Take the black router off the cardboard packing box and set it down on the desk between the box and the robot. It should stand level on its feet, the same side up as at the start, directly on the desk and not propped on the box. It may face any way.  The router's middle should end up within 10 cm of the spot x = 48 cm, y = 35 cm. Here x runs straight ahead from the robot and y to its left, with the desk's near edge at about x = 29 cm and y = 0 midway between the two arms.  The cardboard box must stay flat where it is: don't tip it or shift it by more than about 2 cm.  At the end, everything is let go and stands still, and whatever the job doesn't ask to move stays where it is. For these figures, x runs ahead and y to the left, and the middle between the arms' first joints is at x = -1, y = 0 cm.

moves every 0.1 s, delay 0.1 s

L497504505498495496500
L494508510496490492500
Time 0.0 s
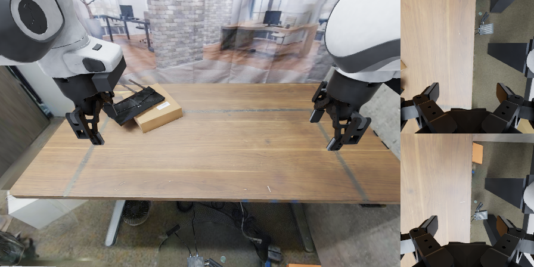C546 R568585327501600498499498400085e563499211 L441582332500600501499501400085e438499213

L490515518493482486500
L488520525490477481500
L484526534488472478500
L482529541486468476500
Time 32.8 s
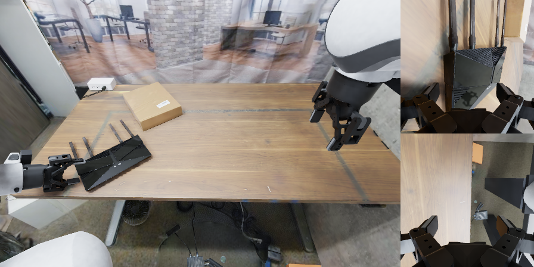C546 R568585327501600498499498400085e563499211 L387649346564558550546419536085e406511291

L482465478
L487452484502498498500
L493448491502497497500
L498450495503497497500
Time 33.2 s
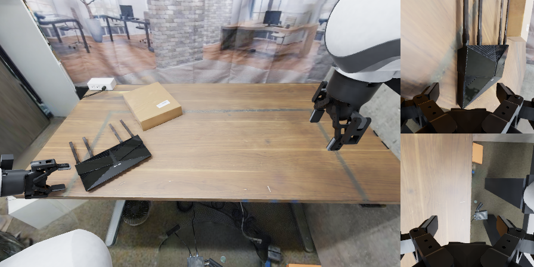C546 R568585327501600498499498400085e563499211 L380644339563560549547420537085e405509287

L504462497502498497500
L509474497502498497500
L512483496502498497500
L513488495502498497500
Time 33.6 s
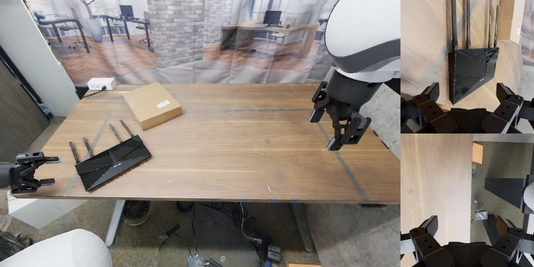C546 R568585327501600498499498400085e563499211 L377636339563560549547420537085e408505282

L513489495502498496500
L513489495502498497500
L512488496502498497500
L512488496502498497500
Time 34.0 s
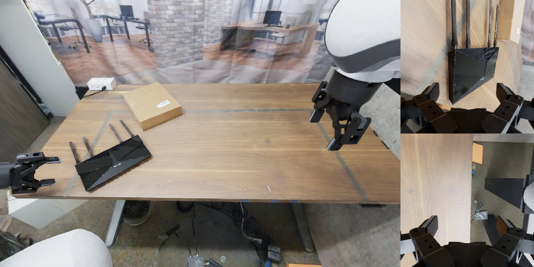C546 R568585327501600498499498400085e563499211 L377636339563560549547420537085e408505282

L512488496502498497500
L512488496502498497500
L512488496502498497500
L510488497502498497500
L507489498
L503492500
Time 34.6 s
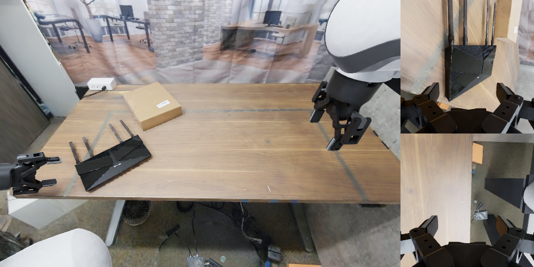C546 R568585327501600498499498400085e563499211 L379634338564558551545418537085e408504280

L502496501
L501498501
hold
hold
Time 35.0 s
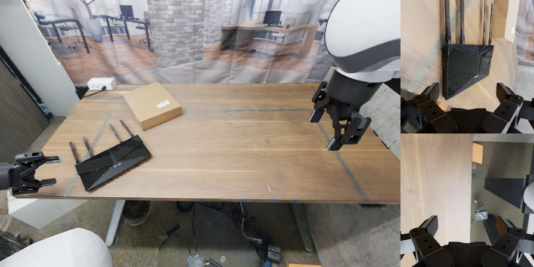C546 R568585327501600498499498400085e563499211 L380633338564558551545418536085e409503279

hold
hold
hold
hold
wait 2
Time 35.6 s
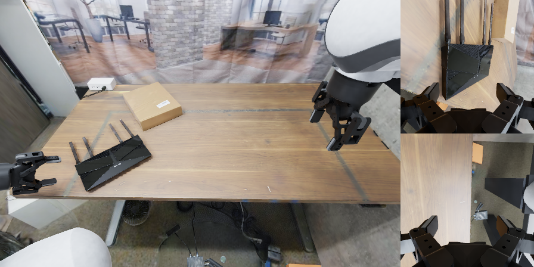C546 R568585327501600498499498400085e563499211 L380633338564557551544418537085e409503279

hold
hold
hold
hold
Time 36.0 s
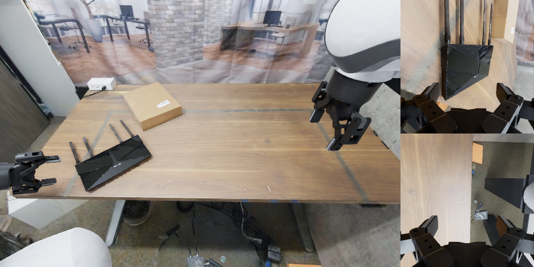C546 R568585327501600498499498400085e563499211 L380633338564557552544418537085e409503279

hold
hold
hold
hold
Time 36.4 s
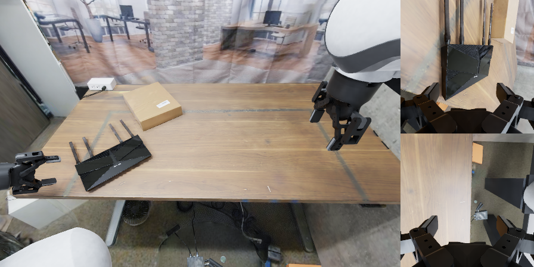C546 R568585327501600498499498400085e563499211 L380633338564557552544418537085e409503279

done
